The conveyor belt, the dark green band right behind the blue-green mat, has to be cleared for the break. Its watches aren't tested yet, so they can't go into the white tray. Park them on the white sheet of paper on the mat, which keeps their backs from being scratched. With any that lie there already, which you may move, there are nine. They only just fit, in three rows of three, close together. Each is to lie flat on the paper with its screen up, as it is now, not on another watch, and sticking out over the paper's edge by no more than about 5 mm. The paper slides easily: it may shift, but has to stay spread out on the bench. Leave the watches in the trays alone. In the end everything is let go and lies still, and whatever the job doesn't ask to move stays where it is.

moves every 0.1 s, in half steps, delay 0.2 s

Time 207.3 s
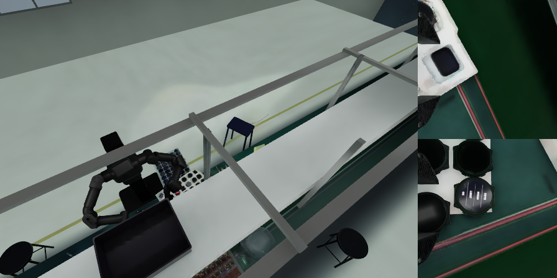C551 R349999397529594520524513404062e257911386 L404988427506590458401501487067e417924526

R502496501
R497498518
R492498527
R491500531
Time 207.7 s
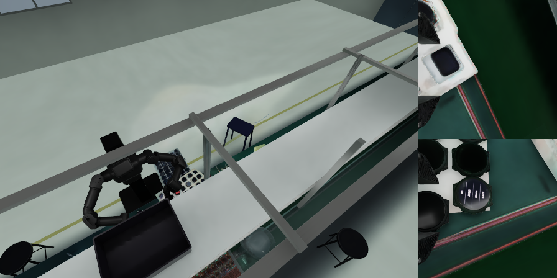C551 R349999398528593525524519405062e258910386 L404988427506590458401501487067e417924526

R489500530
R491500524
R494500515
R496500505
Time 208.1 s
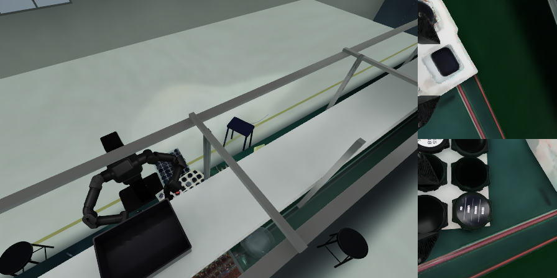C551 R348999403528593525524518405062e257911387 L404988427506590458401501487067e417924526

hold
hold
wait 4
R500500500502500501515
R500500500502500501515
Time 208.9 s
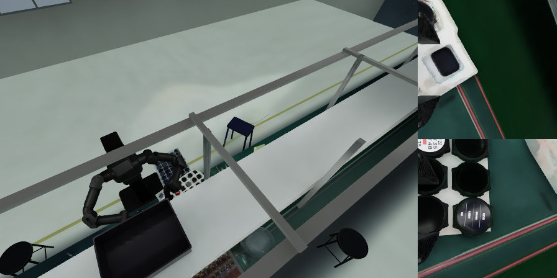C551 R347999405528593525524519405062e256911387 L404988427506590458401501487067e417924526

R501500498500500500511
hold
hold
hold
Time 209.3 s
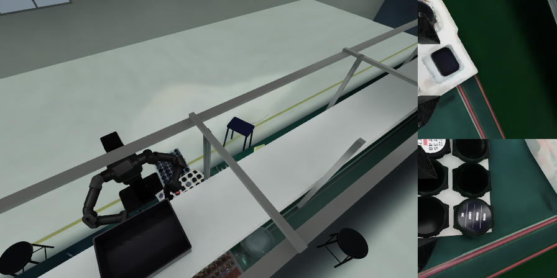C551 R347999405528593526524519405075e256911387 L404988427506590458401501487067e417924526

hold
R501488496
R502478494
R496470499
R491466502496500499500
R470454516487500496517
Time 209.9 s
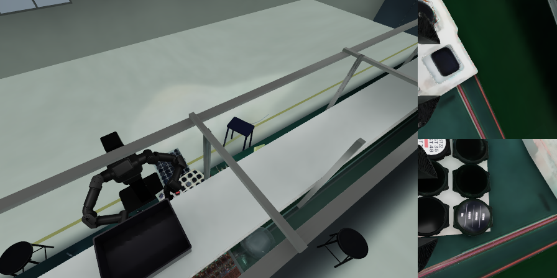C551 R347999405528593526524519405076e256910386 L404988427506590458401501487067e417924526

R453444532481500494517
R441442545483500495528
R442440544481500494520
R460456530487500496514
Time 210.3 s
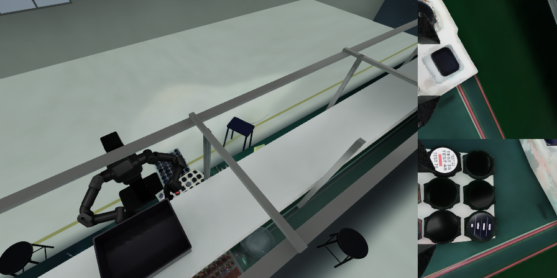C551 R340993408530594516524509403091e249908387 L404988427506590458401501487067e417924526

R478474519494498498506
R490488505
R496496501e497488495
Re499490496
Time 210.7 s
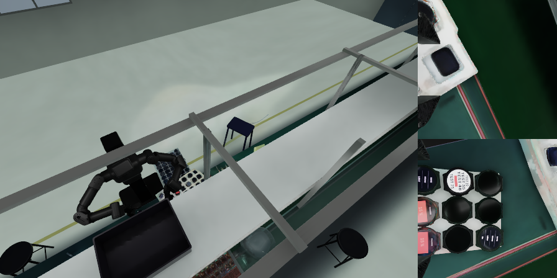C551 R334985414532594509524500403108e242908389 L404988427506590458401501487067e417924526

hold
hold
hold
R499504498500510500500
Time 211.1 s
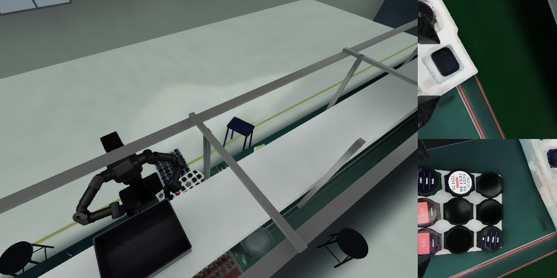C551 R333985414532594509525500403108e242907388 L404988427506590458401501488067e417924526

R498506499502518501500
R496512501506536500471
R494516498508552500471
R488526499510564501462
R488530499511568499475
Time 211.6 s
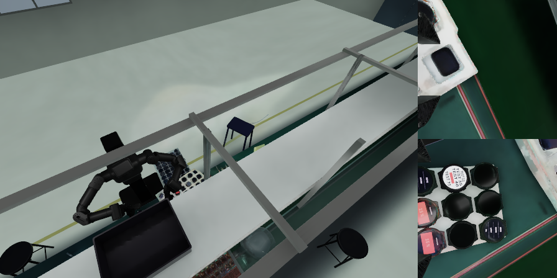C551 R333986413534594503505502400098e240909390 L404988427506590458401501488067e417924526

R482534503511570499488
R482534505511570499500
R483534510511568497500
R483532508510568495500
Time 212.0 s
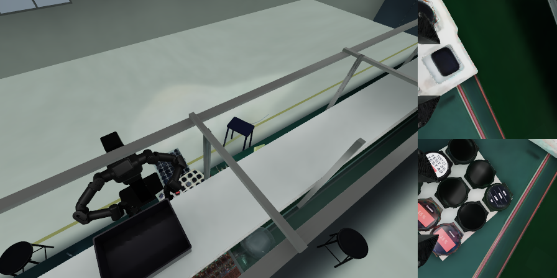C551 R332991410534593491456507411067e233914397 L404988427506590458401501488067e417924526

R485530508508568494500
R487528511508570494500
R490524514508562494500e493554569
R492522514508552494500e497550568
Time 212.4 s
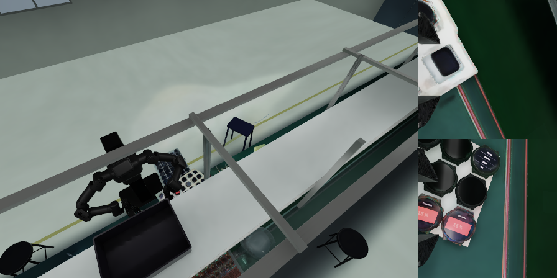C551 R329996408530593478418514445067e228921407 L404988427506590458401501488067e417924526

R495516511506536495500
R497510510503518497500
R499504504501508498500
hold
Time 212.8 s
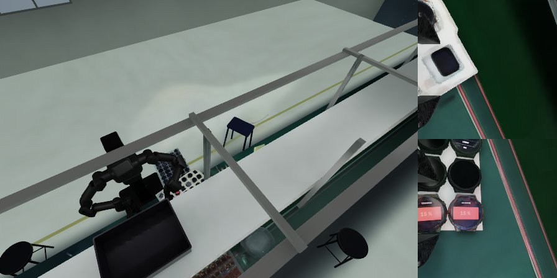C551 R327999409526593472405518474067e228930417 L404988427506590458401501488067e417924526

hold
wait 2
R503502503
R507502504
R505512506
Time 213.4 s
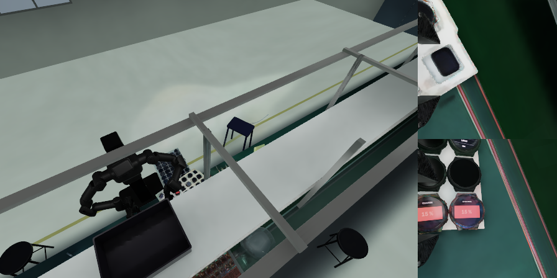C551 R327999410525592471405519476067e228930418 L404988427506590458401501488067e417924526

R503520503
R501522502
R499518502
R501512502
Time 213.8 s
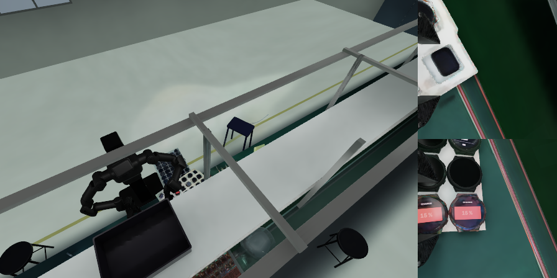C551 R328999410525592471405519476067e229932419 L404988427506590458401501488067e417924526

R503504503
R507500504
R509500505
R510500503
